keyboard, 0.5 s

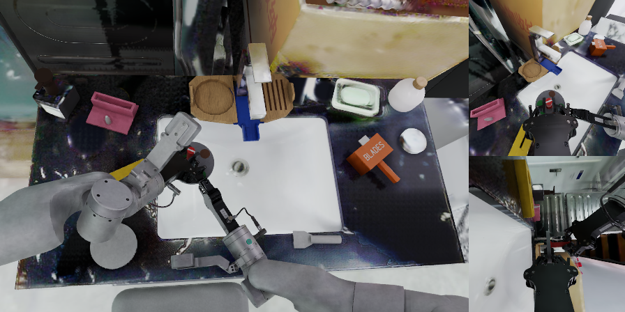R 24 789 240, -55 -1 83, 0 -100 -1, 9. L 2 734 274, 48 62 62, 79 1 -62, 16. Camera 1012, 12 93 35, 99 -13 0

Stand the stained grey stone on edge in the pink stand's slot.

R> a1 r2 s1 x9 L> r3 w1 q12 x16
